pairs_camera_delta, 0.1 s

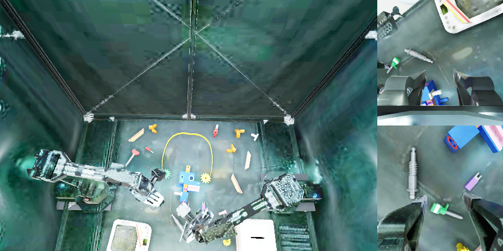R 20 419 1027, -20 12 97, 72 -65 23, 45. L -157 331 979, 15 63 76, -84 -32 43, 40. Camera 1231, 2 -44 -90

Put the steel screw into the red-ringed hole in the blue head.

R: position x=-10 y=+21 z=-4 rotation rx=+0.0 ry=-2.6 rz=+2.3 grip=-1 | L: position x=-12 y=-9 z=-1 rotation rx=+1.8 ry=+2.5 rz=+3.6 grip=+1
